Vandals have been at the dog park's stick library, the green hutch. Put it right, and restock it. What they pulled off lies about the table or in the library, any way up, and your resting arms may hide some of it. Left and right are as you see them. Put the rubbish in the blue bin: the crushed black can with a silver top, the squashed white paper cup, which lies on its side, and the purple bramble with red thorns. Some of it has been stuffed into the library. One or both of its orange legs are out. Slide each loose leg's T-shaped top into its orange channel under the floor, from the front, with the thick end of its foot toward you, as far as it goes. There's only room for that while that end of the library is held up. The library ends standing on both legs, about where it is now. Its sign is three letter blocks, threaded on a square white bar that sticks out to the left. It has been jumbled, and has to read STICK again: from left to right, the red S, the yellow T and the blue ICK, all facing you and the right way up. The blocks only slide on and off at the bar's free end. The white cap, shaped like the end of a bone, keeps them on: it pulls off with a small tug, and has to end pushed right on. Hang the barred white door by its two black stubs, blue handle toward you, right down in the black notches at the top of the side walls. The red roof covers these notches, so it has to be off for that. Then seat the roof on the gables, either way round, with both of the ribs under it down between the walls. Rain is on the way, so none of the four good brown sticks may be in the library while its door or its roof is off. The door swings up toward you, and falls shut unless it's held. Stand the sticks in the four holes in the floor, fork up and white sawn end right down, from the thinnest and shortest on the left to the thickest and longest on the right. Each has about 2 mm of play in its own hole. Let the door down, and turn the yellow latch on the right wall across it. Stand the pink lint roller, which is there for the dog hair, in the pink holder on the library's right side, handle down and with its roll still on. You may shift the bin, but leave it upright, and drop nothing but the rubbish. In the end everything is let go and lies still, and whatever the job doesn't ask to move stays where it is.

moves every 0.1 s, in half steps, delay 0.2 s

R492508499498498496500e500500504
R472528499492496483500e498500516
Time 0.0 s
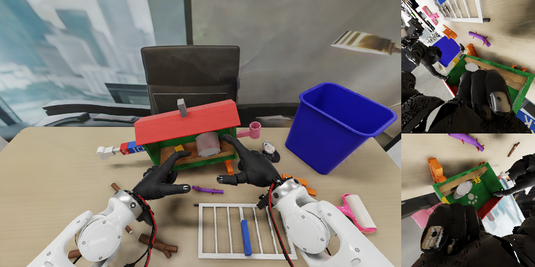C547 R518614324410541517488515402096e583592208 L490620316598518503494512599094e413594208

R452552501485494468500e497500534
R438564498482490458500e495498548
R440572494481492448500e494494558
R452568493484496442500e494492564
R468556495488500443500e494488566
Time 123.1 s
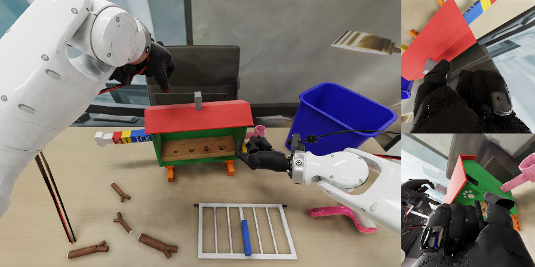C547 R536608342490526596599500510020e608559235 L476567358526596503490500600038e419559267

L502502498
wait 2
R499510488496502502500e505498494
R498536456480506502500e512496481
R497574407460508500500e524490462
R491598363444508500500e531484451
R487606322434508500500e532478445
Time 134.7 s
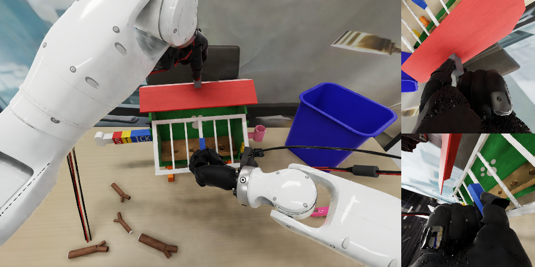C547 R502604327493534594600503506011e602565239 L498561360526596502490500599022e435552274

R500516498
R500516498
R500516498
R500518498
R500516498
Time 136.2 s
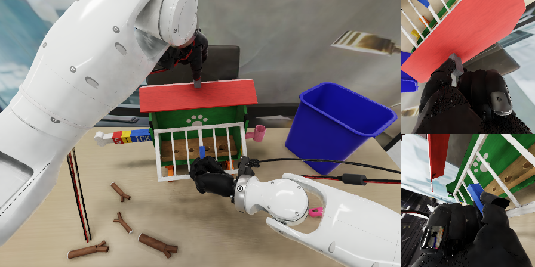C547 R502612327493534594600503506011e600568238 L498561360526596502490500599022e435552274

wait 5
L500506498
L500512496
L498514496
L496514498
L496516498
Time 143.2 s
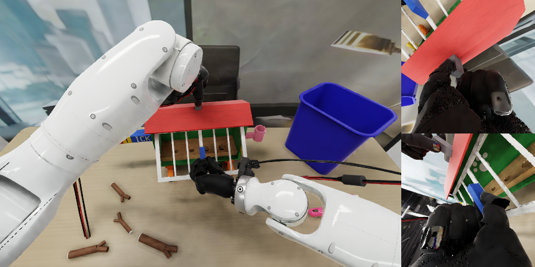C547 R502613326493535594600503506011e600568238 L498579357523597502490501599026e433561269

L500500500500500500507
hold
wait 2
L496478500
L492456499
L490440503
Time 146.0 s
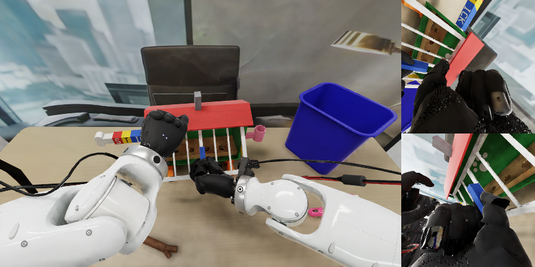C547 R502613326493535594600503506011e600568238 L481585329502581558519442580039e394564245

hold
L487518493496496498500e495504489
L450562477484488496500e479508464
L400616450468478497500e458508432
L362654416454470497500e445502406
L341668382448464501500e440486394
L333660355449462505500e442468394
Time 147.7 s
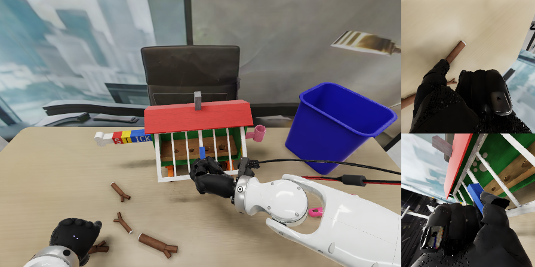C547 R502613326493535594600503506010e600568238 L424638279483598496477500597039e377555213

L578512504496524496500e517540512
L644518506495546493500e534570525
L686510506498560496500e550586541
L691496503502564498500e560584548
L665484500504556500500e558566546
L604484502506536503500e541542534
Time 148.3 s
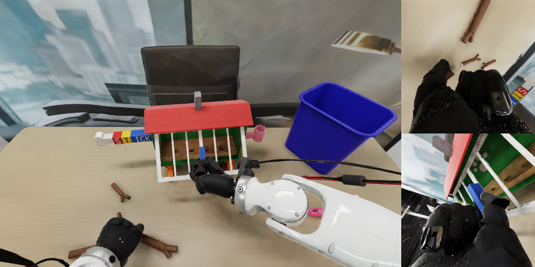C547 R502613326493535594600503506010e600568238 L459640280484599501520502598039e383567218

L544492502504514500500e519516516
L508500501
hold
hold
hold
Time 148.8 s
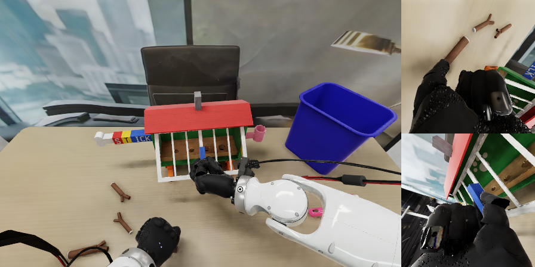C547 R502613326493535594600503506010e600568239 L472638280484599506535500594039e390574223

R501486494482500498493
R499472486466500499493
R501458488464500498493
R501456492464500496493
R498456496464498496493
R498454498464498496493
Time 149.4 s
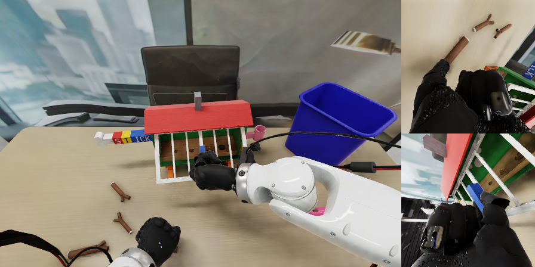C547 R502607323495560580600503504010e601564242 L472638281484598506534500594039e390574223

R498454500464500496493
R498454504464500496493
R497456508464500496493
R497456510464500498493
R497458512464500498493
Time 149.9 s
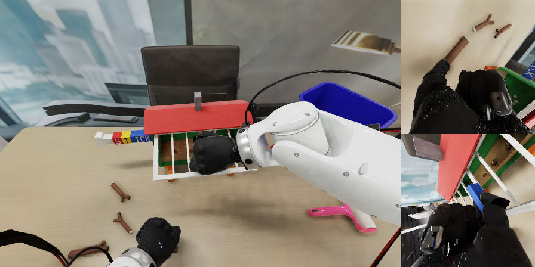C547 R503598322498584554600500504010e597558250 L472638281484598506534500594039e390574223

R496458516464500496493e469448553
R494460518462500496493e464436557
R498464520464498494493
R498478516480500498493
R503490510
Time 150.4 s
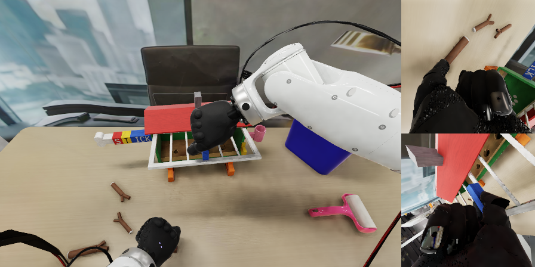C547 R502589324500598521600499505010e590549261 L472638281484598506534500594039e390574223

hold
hold
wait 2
L496518502500500500505
L490538501500502500505
L488546499
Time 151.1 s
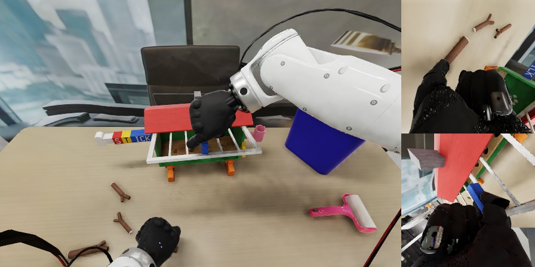C547 R502588325500598519600499504010e588544264 L472639281484599507534499594041e390575223

L490544497
L494534497
L498524498
L498518498498500500486
L500516498500500500486
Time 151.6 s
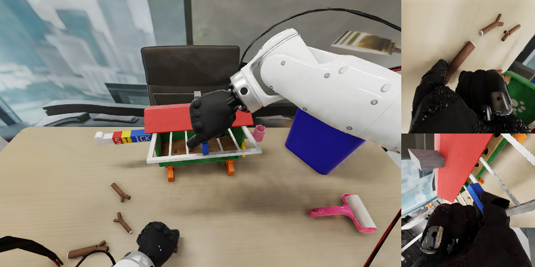C547 R502588325500598519600499504010e588544264 L470648281484598507535499594043e391576222

L500512498500500500487
L500508496498500500493
L500504496498500500477
L500502498500500500479
L500502498500502500487
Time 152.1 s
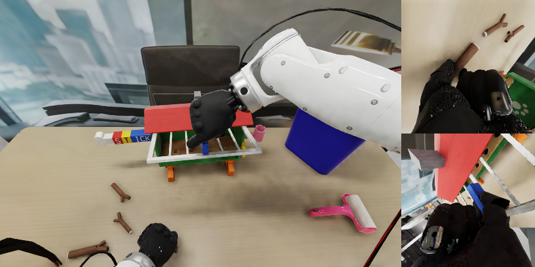C547 R502588326500598519600499504010e588544264 L470650281484598506535500594017e391576222

L500502498500502500487
L500502498498500500487
L500474498
L500448498
L505436509505494488490
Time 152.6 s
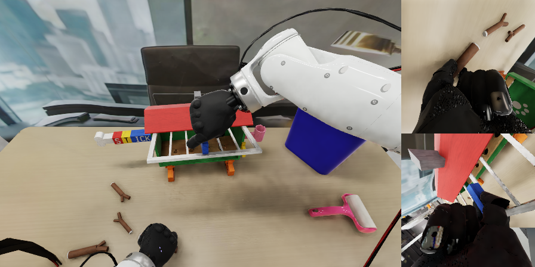C547 R502588326500598519600499504010e588544264 L470650280483598505535501594017e391576221

L509442513506490478490
L509464511507486475490
L509480511507484471490
L507490507505484470490
L505490511507484471490
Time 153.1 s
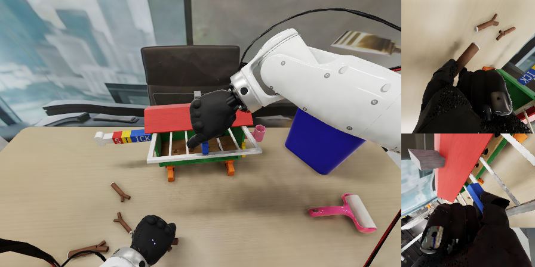C547 R502588326500598519600499504010e588544264 L473638282501600509525491596017e388573219

L507492511507482471490
L505494511505482470490
L507492509505484470490
L507490511507484471490
L509492511507482471490
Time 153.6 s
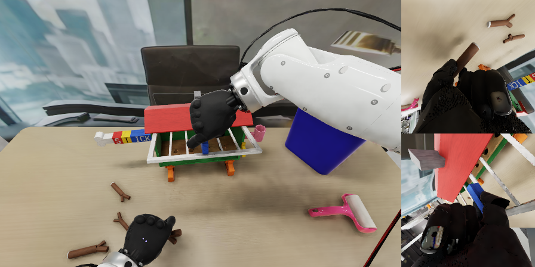C547 R502588326500598519600499504010e588544264 L475635285527595516506481598017e387573214

L507494511505482470490
L507492509505484470490
L507492511507482471490e523526452
L509492511505482468490e529530447
L507494509505482468490
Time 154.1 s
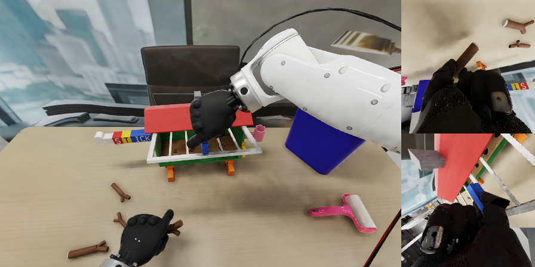C547 R502588326500598519600499504010e588544264 L478633288549583528485477596017e390577207

L499496506504488484490
hold
hold
hold
hold
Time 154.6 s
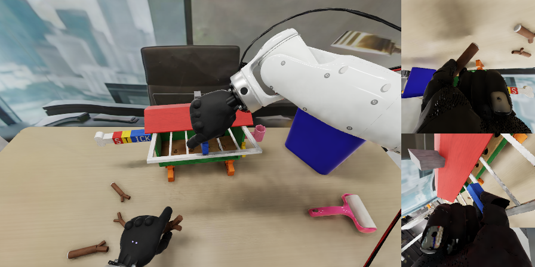C547 R502588326500598519600499504010e588544264 L478632289557575533474478594017e395582201

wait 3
L505502509500500496490e506506503
L517506530503494488490e523522510
L532508559504488480490e548542525
L552506583507484471490e570554541
L568498605510480463490e591560557
L583488619508478459490e609556573
L594472624510478455490e620544584
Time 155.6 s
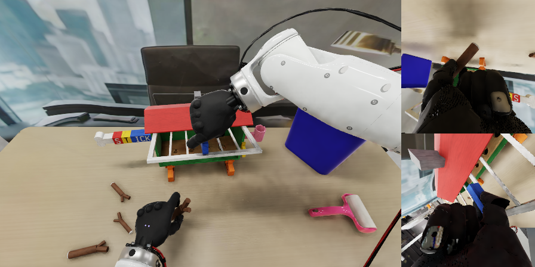C547 R502588326500598519600499504010e588544264 L488633305568559544458482589017e409590208

L601458618510478455490e626526589
L600450606508478461490e626510587
L594442590509480467490e617494580
L582444570507484473490e600484566
L564454548504488480490e576482550
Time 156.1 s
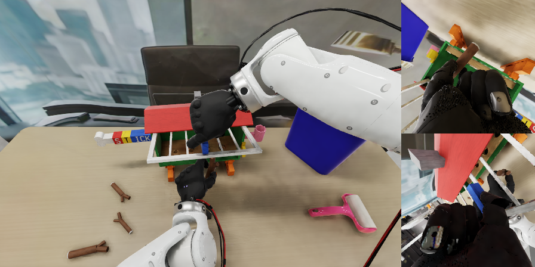C547 R502588326500598519600499504010e588544264 L512623333573527563436497577017e436597226

L537470528503492488490e545486531
L515488510e517494512
L504500502
hold
hold
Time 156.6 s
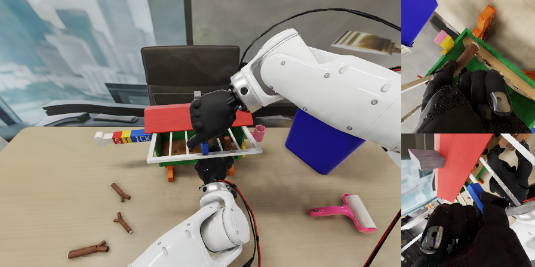C547 R502588326500598519600499504010e588544264 L521616339571518568431502572017e449594235

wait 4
R500504500 L498496518
R500506500 L495494534498500502490
R500506500 L494496546
R498504500e504470504 L494498546
Re506462505 L495500530
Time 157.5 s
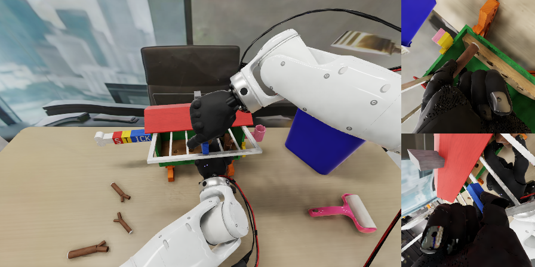C547 R502588326501598519600499504010e588543264 L521616345572519567431502573017e450593238

R504500502 L493500525
L495502526
L495500526
Re504458504 L496500522
Re504452504 L496502518
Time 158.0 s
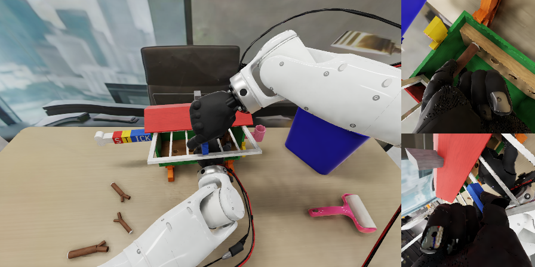C547 R502589325501598519600499504010e589539265 L520616352571519567431502573017e453590242

R506500503 L496502516
L496502516
L496500516
Re500464504 L497500514
Re498464504 L497500508
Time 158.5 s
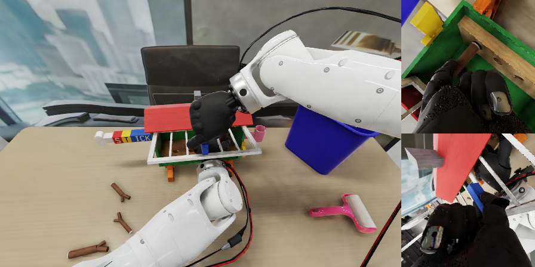C547 R502589325501598519600499504010e589534265 L519616356571519567431502573017e454588245

R504500502
hold
hold
L498504502
L498504502498500498490
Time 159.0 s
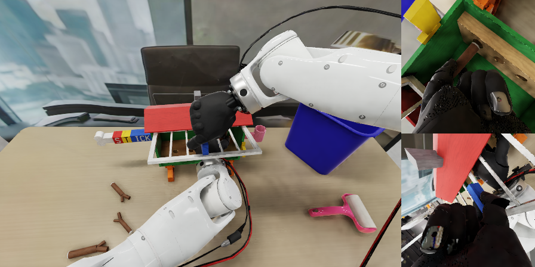C547 R502589325501598519600499504010e589531265 L519615356571519567431502573017e455588245

L500506500
L500508500
L500510500
L498508500
L500506500
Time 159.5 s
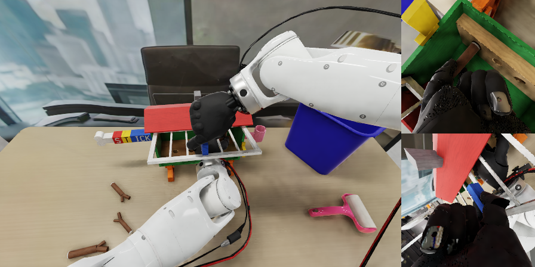C547 R502589326501598519600499504010e589531266 L519617357572519567431503573017e455588245

L500506500
L500510500
L500514500
L500512500
L500510500
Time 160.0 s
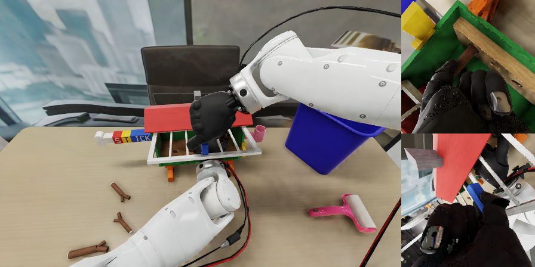C547 R502589326501598519600499504010e589531266 L519620357572519567431503573017e456587246

L500512500
L500510500
L498508500
L500504500
L500506500
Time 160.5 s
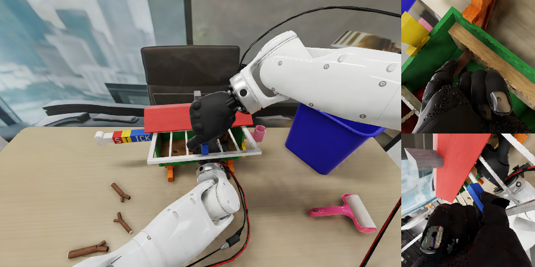C547 R502589326501598519600499504010e589531266 L519622356572519567431503573017e458587246

L500506500
L500504500
L500504500
L498504500
L498504498
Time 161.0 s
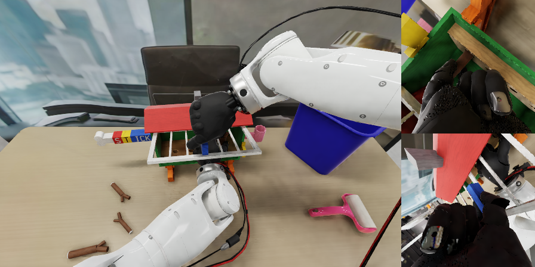C547 R502589326501598519600499504010e589531266 L519622357572519567431503573017e458587246

L498504498
L498504500
L498504500
hold
L500504500500500500514
L500504500500500500510
L498504500498500500507
hold
L500496500
hold
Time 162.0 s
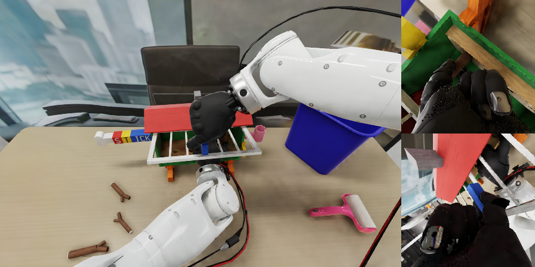C547 R502589326500598519600499504010e589531266 L519623357572519567431504573021e458587246

L500498500500500500511
L500498500500500500511
L500500500500500500505
hold
hold
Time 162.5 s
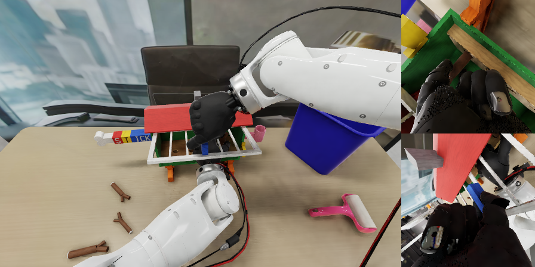C547 R502589326500598519600499504010e589531266 L519623357572519567431504573030e457588245

hold
L483494484
L467490469
L464492462
L475492467
L480492474
L480474476
